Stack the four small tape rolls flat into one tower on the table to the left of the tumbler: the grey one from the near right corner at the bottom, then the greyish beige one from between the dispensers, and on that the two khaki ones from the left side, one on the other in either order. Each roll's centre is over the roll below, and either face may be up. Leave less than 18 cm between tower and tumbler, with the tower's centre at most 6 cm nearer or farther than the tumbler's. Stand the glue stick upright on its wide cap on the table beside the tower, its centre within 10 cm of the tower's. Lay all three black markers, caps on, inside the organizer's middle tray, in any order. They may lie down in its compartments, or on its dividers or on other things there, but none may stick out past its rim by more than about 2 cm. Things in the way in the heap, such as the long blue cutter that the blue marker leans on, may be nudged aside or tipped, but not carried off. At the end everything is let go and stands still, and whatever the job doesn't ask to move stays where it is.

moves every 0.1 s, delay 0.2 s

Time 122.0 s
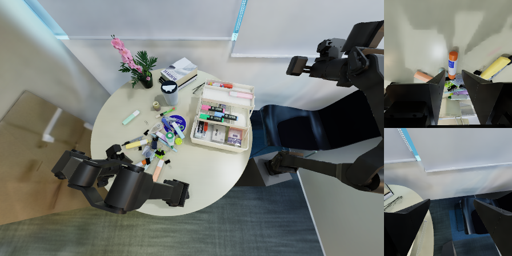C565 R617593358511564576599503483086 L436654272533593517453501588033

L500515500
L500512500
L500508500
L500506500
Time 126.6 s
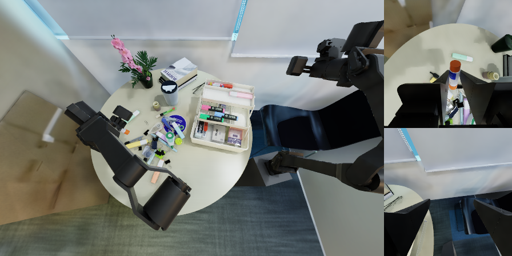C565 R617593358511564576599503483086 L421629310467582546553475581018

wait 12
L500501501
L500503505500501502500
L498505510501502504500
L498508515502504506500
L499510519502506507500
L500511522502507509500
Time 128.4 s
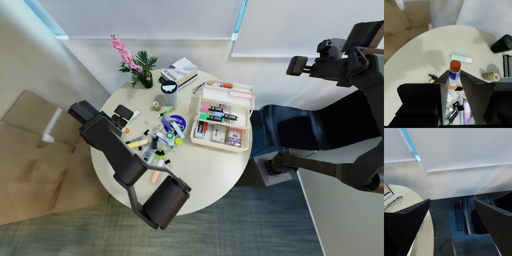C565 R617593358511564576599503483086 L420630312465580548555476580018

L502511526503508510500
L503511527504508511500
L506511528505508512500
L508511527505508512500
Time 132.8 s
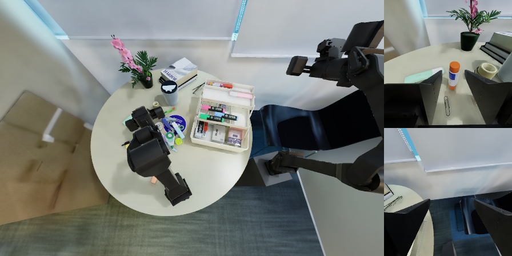C565 R617593358511564576599503483086 L438648343456536582588500547044

L503489494
L503488493
L502491496
L502491496
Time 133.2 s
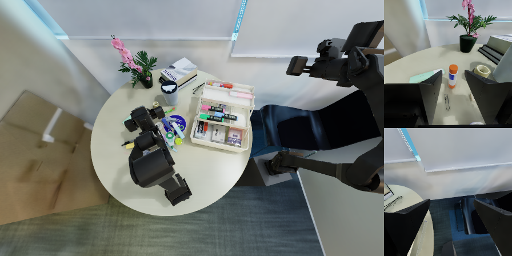C565 R617593358511564576599503483086 L440643341456536582588500547044

L503490494
L504487493
L503491496
L501497498
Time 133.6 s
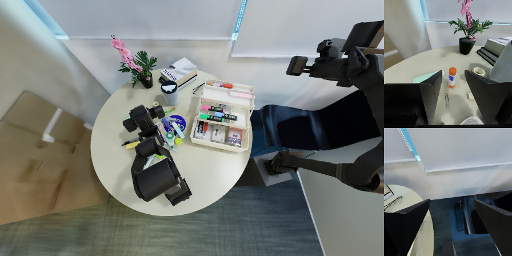C565 R617593358511564576599503483086 L440639339456536582588500547044

hold
hold
hold
hold
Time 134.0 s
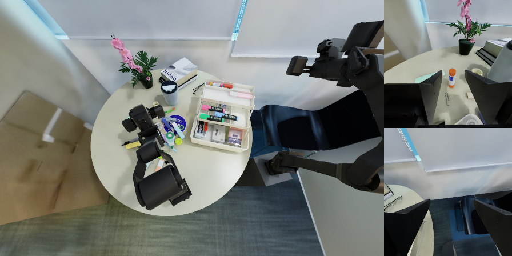C565 R617593358511564576599503483086 L441637338456536582588500547044

hold
hold
hold
hold
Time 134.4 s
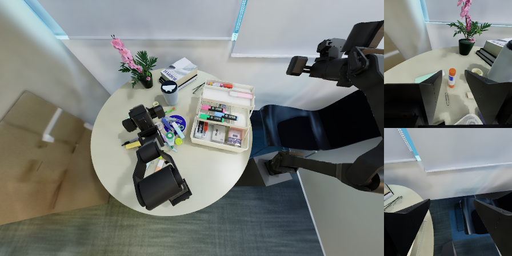C565 R617593358511564576599503483086 L441638338456536582588500547044

hold
hold
hold
hold
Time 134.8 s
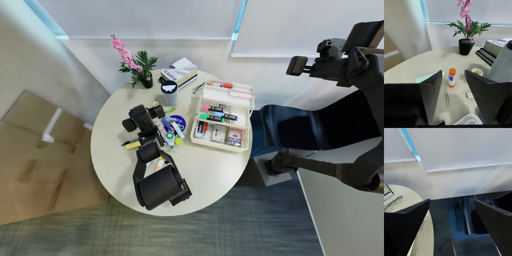C565 R617593358511564576599503483086 L441638338456536582588500547044

hold
hold
hold
hold
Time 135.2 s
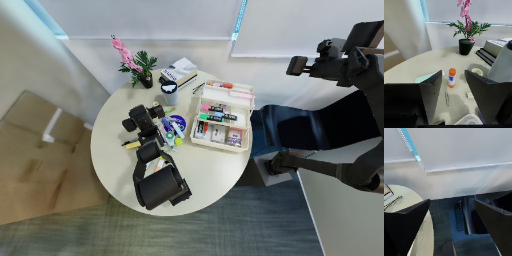C565 R617593358511564576599503483086 L441638338456536582588500547044

done
